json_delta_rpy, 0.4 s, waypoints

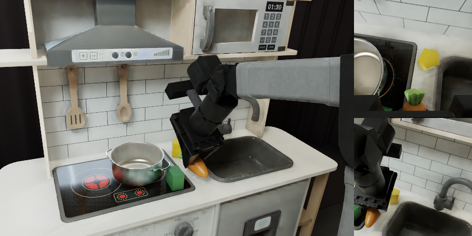R 403 36 38, 57 9 -82, 18 -98 1, 33. Camera -114 342 402, 82 -41 -39, -43 -90 6

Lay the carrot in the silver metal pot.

{"arm": {"position": {"x": -9.9, "y": 19.5, "z": 67.0}, "rotation": {"roll": 1.6, "pitch": -12.8, "yaw": -2.8}, "grip": 0.00}}
